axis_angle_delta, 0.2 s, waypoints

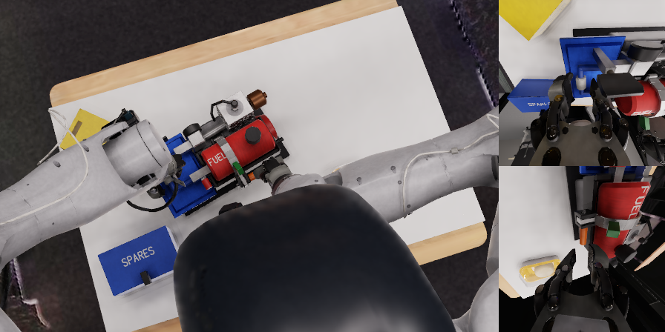R 329 -79 143, 44 10 -89, 87 21 45, 22. L 389 107 110, 3 -9 -100, 25 -96 9, 29. Camera 140 21 1270, 19 -6 -98, -29 -96 0

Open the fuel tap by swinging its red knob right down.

right position: 0.4 -2.3 2.2; rotation: -0.17 0.83 -0.53 0.9; gripper: 2.3
left position: 0.0 0.0 0.1; rotation: -0.07 0.19 0.98 0.1; gripper: 3.0
